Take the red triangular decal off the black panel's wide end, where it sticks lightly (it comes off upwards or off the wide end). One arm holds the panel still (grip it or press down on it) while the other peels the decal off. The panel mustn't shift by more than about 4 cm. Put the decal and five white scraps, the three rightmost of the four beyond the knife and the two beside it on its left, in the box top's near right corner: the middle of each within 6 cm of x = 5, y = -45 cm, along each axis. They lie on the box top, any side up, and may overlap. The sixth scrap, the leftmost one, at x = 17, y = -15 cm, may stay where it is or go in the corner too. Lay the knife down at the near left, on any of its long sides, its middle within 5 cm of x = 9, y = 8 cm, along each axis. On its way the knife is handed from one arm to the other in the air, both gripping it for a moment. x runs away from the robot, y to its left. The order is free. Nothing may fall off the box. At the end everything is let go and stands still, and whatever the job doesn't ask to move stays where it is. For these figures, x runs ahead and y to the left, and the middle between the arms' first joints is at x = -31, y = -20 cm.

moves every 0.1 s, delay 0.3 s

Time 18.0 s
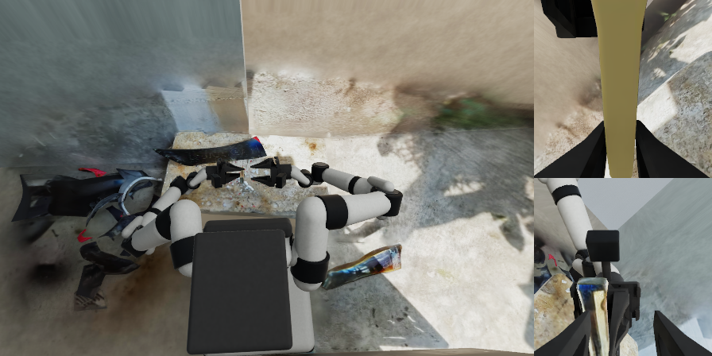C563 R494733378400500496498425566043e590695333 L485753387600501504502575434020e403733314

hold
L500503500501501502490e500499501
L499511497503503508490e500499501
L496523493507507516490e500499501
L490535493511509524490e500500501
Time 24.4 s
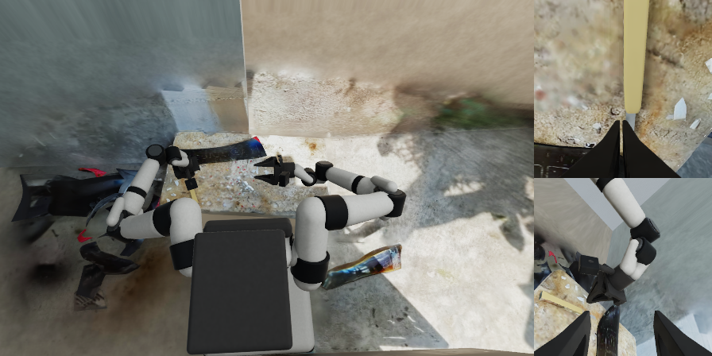C563 R494733378400500496498426567043e591693332 L424784400496600501407497464002e397718322

L503502498
L503501499
L503501498
L502501499
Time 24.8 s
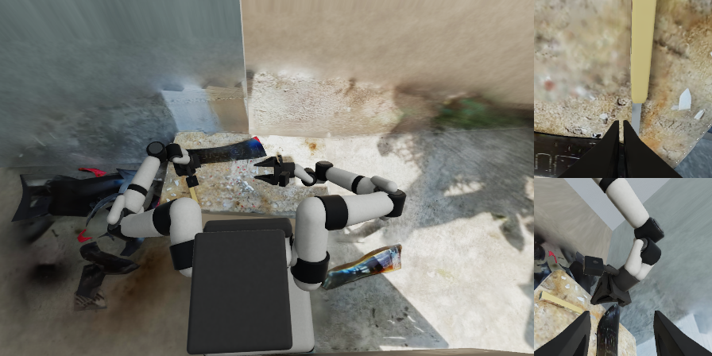C563 R494733378400500496498426567043e591693332 L424784400496600501407497464002e398718323

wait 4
R499502498501499499500e499500501
R495508495503496497500e497502504
R491517491505492493500e494504509
R487527487508488489500e491506513
R485535483511484486500e487508517
R484542482513481484500e483509520
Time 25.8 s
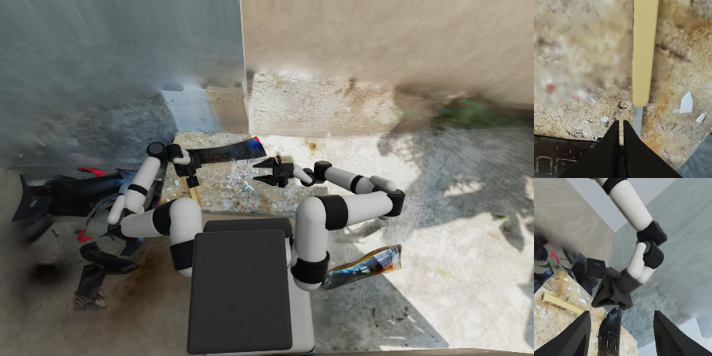C563 R491737375401505489489423563043e589695335 L425785400497600500407497464002e398718322

R485548482515479482500e480509523
R488552484517478480500e477508524
R491554488519476479500e473507525
R496556496521476477500e470506526
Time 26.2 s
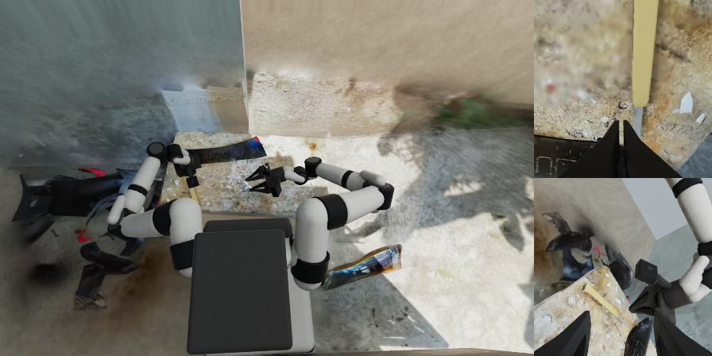C563 R485755367411532467457419540043e582698342 L425785399497600500407497464002e398718322

R500555503522476477500e467504525
R504552511523476477500e465503524
R506547520524477477500e464501522
R507539528524478477500e464499519
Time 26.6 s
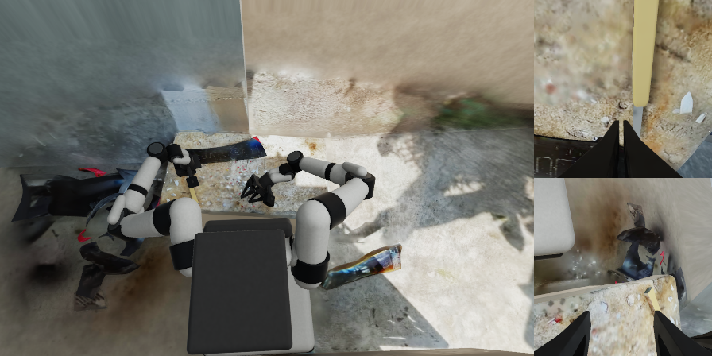C563 R484776365435563457429430503043e571700350 L425785399497600500407497464002e398718322

R508531534524479478500e465498517
R507523537523481480500e467496514
R506516538521484483500e469495511
R504509537519486485500e473495508
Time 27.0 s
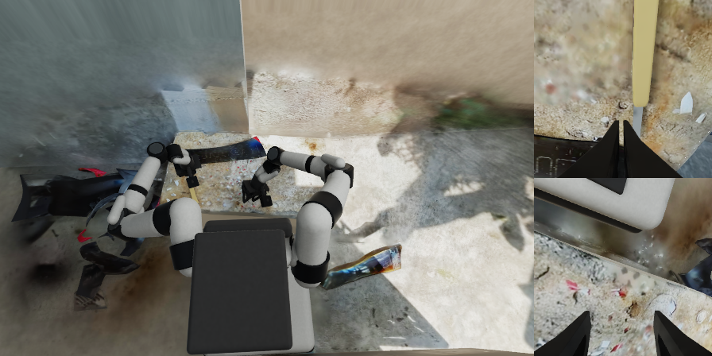C563 R487793375472591470417461459043e558701357 L425785399497600500407497464002e398718322

R504504534517489488500e478496506
R502501525512492491500e484497504
R503501516507495494500e490498502
R503500509504498497500e496499501
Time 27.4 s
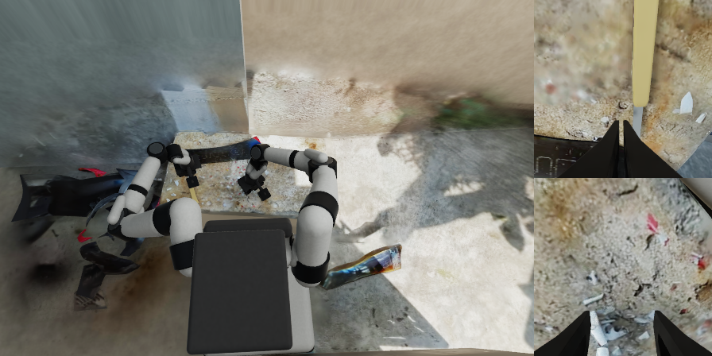C563 R487798388494600492423491437043e547700360 L425785399497600500407497464002e398718322

R504500504
R505500504
R504500504
R504500504
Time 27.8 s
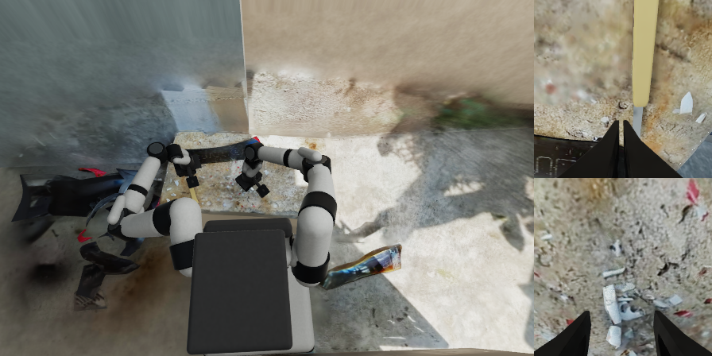C563 R487798392499600498425498433043e544699361 L425785399497600500407497464002e398718322

R504500503
R503500503
R503500502
hold
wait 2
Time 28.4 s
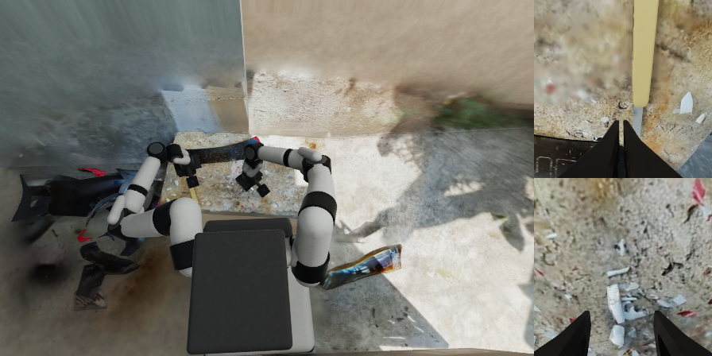C563 R487798392499600499426499433043e544699361 L425785399497600500407497464002e398718322

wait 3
R501504500500499500500
R501508500500498500500
R500511499499498500500
R499513496498497501500
R496508494498498501500
R496503495
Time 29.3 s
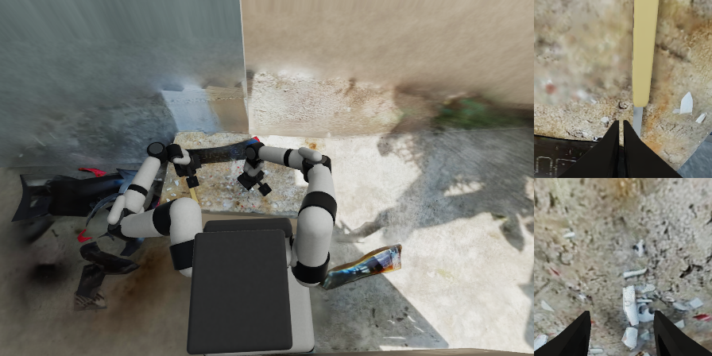C563 R490800394501600501427501432043e544700361 L425785399497600500407497464002e398718322

R497501496499500501495
R497501496499500501495
R497501497499500501492
R496501497499500501492
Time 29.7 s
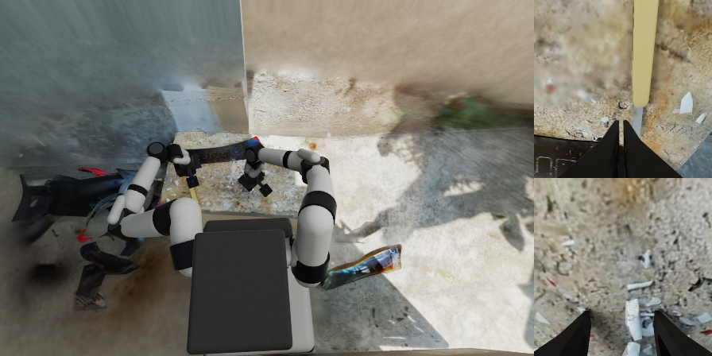C563 R490802394501600501428501431041e543701361 L425785399497600500407497464002e398718322

R497501497499500501492
R498500498499500500492
R499500499500500500492
R498500499500500500492
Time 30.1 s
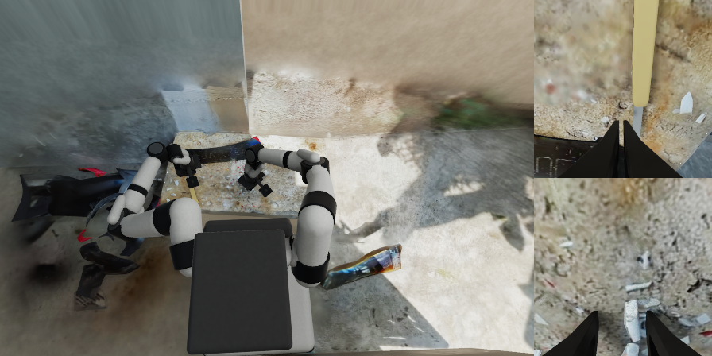C563 R490802393500600500428501431029e543701361 L425785399497600500407497464002e398718322

R500500499499500500492
R500500499499500500492
R499500500500500500493
R500500500500500500495
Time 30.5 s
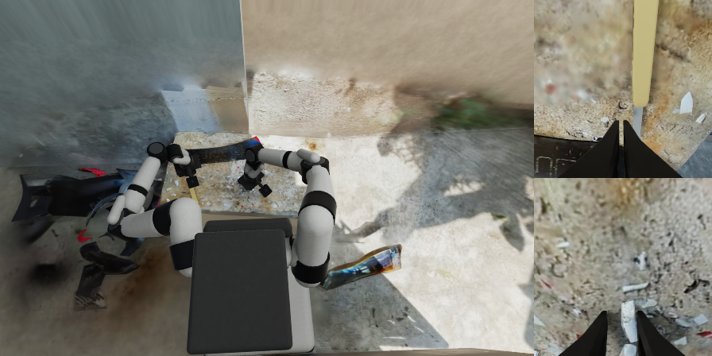C563 R489802393500600500428500431016e543701361 L425785399497600500407497464002e398718322

R500500500500500500495
R500500500500500500495
R500500500500500500495
R500500500500500500495
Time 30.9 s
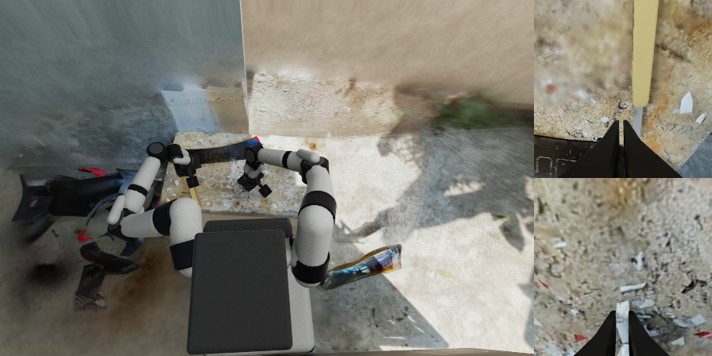C563 R489802393500600500428500430007e543701361 L425785399497600500407497464002e398718322

R500500500500500500495
R501493500500500500506
R502487500
R517474498501507500500
R533466497501515499500
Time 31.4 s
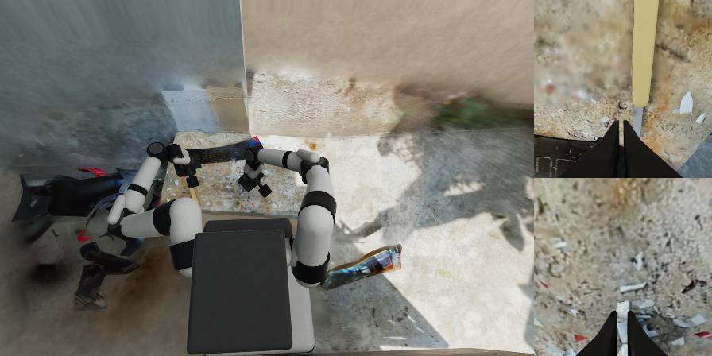C563 R488801392500600499428499431007e545699360 L425785399497600500407497464002e398718322

R530478503501512498500
R517492507502504498500
R502499503
hold
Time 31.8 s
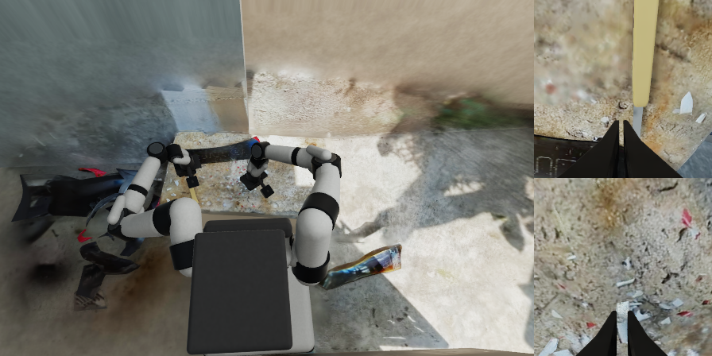C563 R496792391500600498420499441007e551694360 L425785399497600500407497464002e398718322

hold
R501500502
hold
hold
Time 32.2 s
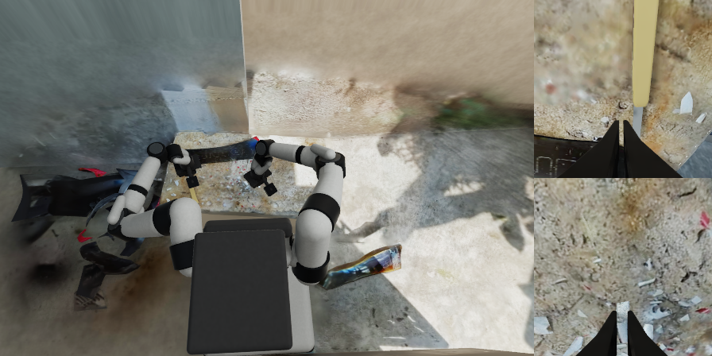C563 R497792391500600498419499441007e553693359 L425785399497600500407497464002e398718322

hold
R509503500500503500500e505499498
R533509498499510500500e518495492
R566515495497519499500e534490484
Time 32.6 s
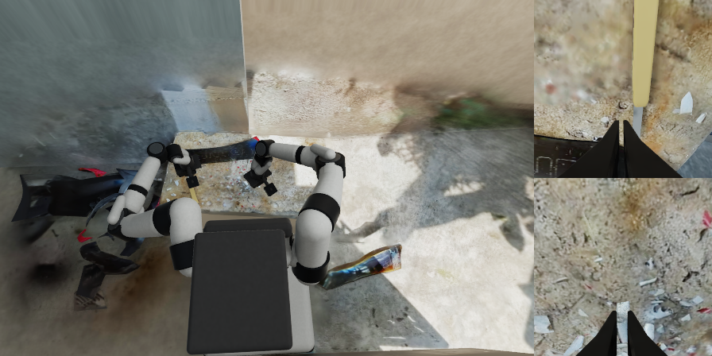C563 R497792392500600499420499440007e554692359 L425785399497600500407497464002e398718322

R594517491497527499500e546485475
R607514486499531499500e550481467
R607509477500533500500e548479462
R596504475501531500500e540479461
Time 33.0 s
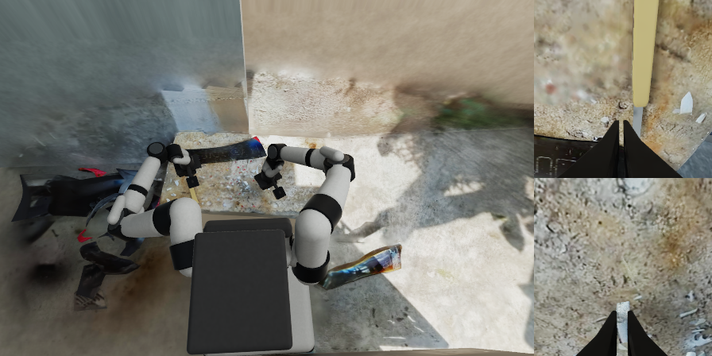C563 R518798390500600498409499459007e564689353 L425785399497600500407497464002e398718322

R576500476502526500500e530482466
R546497484502517501500e518488477
R515496494501507502500e507494490
R499497501
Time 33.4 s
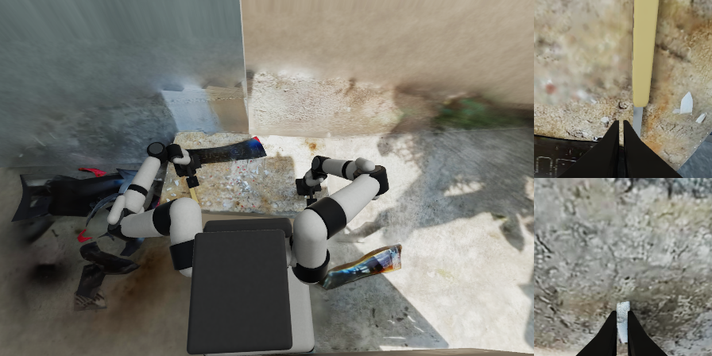C563 R560802381502600499400502501007e580683341 L425785399497600500407497464002e398718322

R495498503
R497498503
R497498503
R497498502
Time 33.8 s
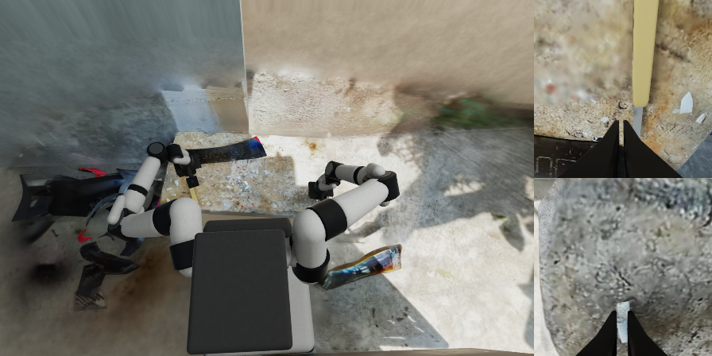C563 R562801380501600499400501504007e583681338 L425785399497600500407497464002e398718322

R498498502
R498499502
hold
hold
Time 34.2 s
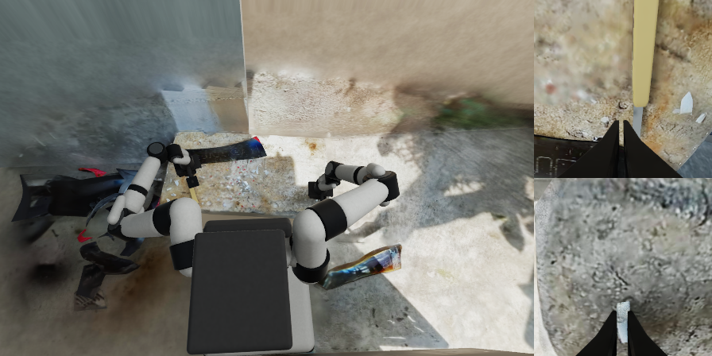C563 R562801380500600499400500505007e583681338 L425785399497600500407497464002e398718322

hold
hold
hold
R500500500500500500514
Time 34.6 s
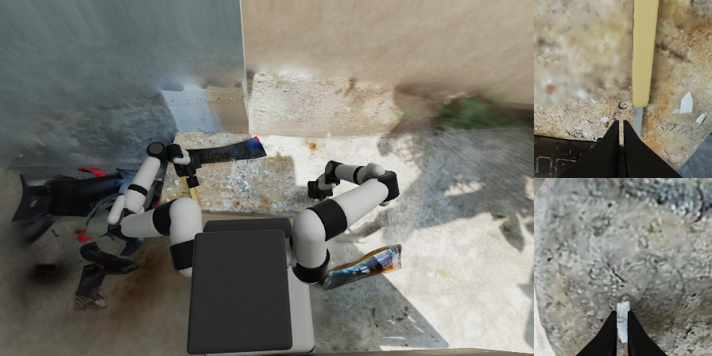C563 R562801380500600499400500505007e583681338 L425785399497600500407497464002e398718322

R500500500500500500514
R500500500500500500510
hold
hold
hold
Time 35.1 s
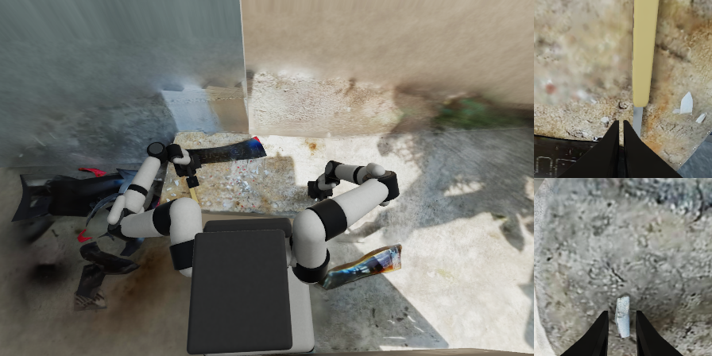C563 R561801380500600499400500505019e583681338 L425785399497600500407497464002e398718322

hold
R499493500
R498487500
R485475504500492499524
R477468505500485498524
R483478505500489499514
R497493502500496498500
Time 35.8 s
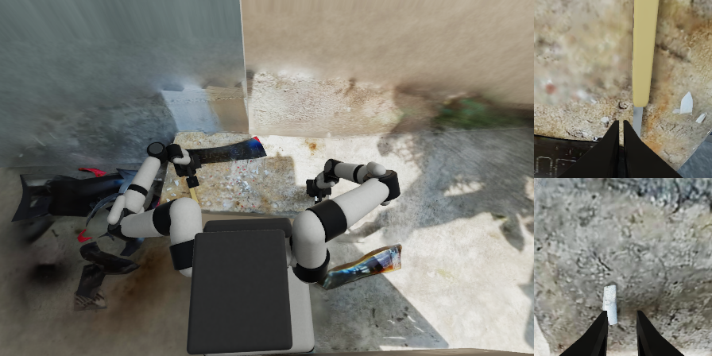C563 R558796381499600499400499502029e582678338 L425785399497600500407497464002e398718322

R506502498
R507502496
R507502496
R506503496
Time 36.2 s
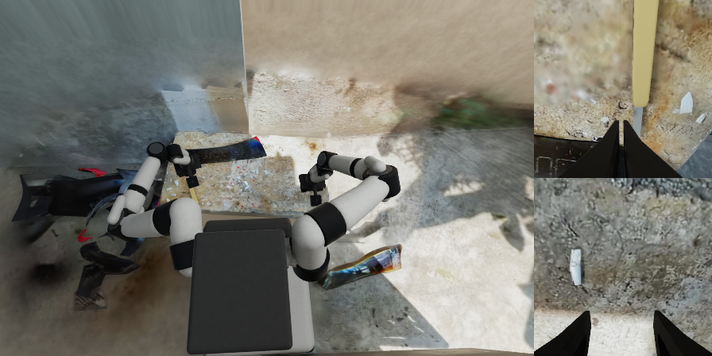C563 R551789383498600500400498493042e581674338 L425785399497600500407497464002e398718322

R504502497
R504501498
R503501499
R502501499
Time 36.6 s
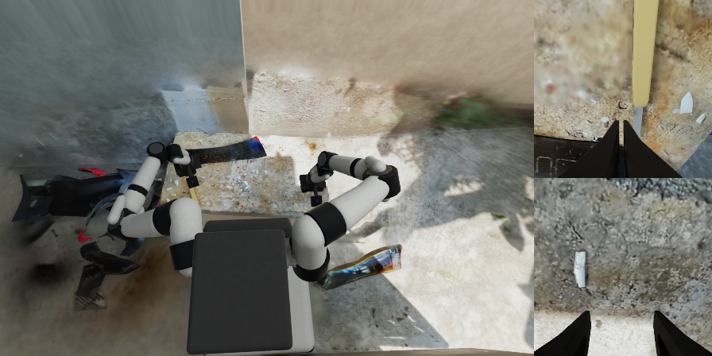C563 R552790383499600500400499492042e581674338 L425785399497600500407497464002e398718322

hold
hold
hold
R496501502500498500500e499503503
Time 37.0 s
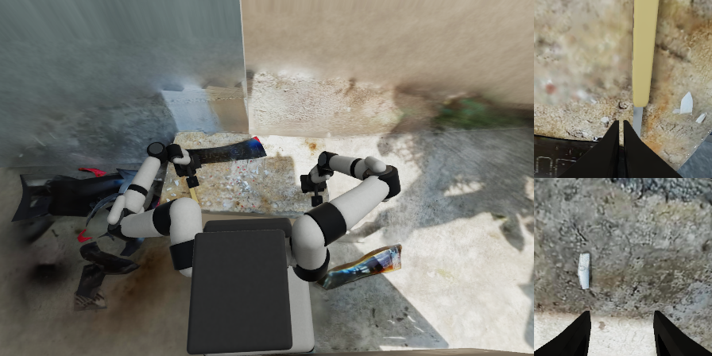C563 R553790382500600500400500492042e580675339 L425785399497600500407497464002e398718322

R485505510500493499500e493509512
R467509519499486498500e485519523
R444511530499481499500e476529533
R427514531499478500500e468538537
R418517527499478500500e462544536
R410515522500479501500e456546532
